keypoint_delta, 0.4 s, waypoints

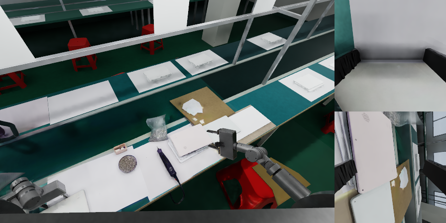R 290 869 538, -63 51 58, -16 -82 55, 96. L -589 1000 208, 0 100 1, 85 0 53, 96. Base. Camera 1017, 2 75 66, 100 -2 0

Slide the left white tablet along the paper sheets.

R500500500500503497499496502 L511500481498501500500499497 B500500500
